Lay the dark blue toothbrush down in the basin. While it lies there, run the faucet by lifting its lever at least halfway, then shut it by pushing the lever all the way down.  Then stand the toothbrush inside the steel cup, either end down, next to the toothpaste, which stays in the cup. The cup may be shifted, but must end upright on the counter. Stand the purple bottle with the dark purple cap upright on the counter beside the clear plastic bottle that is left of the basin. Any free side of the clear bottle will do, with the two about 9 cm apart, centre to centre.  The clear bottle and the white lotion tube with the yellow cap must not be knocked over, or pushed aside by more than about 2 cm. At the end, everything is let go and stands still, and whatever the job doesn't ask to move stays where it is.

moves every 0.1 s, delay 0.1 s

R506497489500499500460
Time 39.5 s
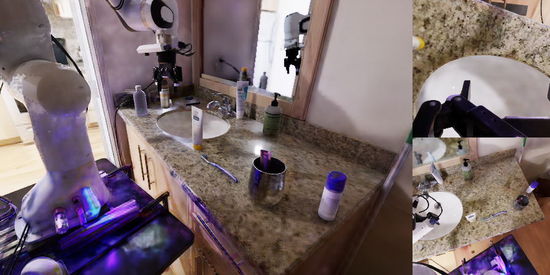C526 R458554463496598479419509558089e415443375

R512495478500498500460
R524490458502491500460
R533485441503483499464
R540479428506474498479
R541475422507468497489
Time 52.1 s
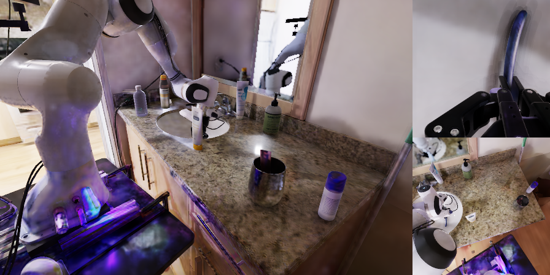C526 R487627480479597486444499583011e435482430

R500498498
R500498498
R500498498
R500498498
R500498498
R500498499
R500498499
R500498499
R500498499
R500498499
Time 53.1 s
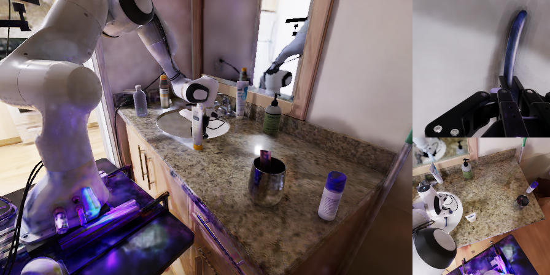C526 R487627479479597486443500582011e435482430

R500498500500500501540
R500498500500500501540
R500498500500500500540
R500498501500500500533
R500491501500500500521
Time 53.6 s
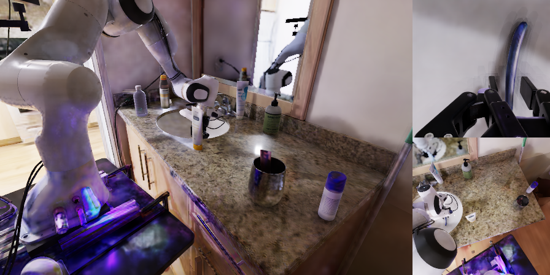C526 R487626479479597485443500582040e435482429

R499484500500500500509
R500470501501500499500
R500458501502500498500
R501442506506500492500
R500430509509500486500
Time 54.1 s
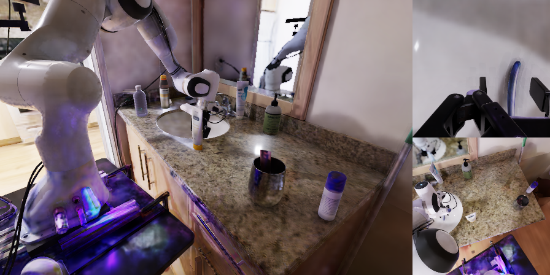C526 R489618481480597487443500582056e434477426

R499423518513500480500
R497420525516500477500
R499423532517500477500
R504428536517500477500
R515437537516500478500
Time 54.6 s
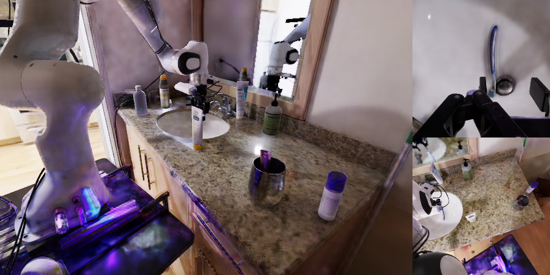C526 R493586493508600505443500582056e424461414

R524446538515500479500
R529458535512500484500
R532468532508500488500
R532476529504500492500
R532481528502500495500
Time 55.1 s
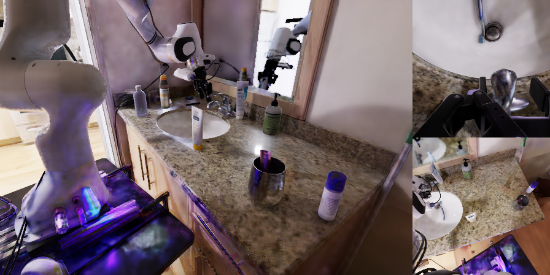C526 R502568504525595519443499582056e421456409

R530494525501500496500
R528506523499499497500
R523514522499499497500
R518518521499498498500
R514518520
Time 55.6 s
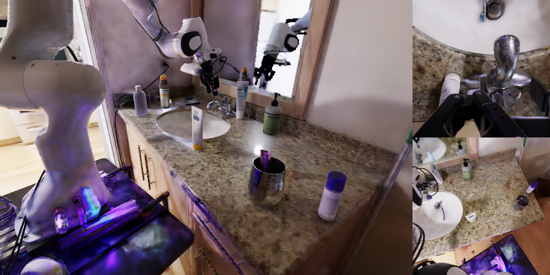C526 R509565508528594519445499584056e423458411

R511516519
R508512517
R505509515
R503508513
R501508512
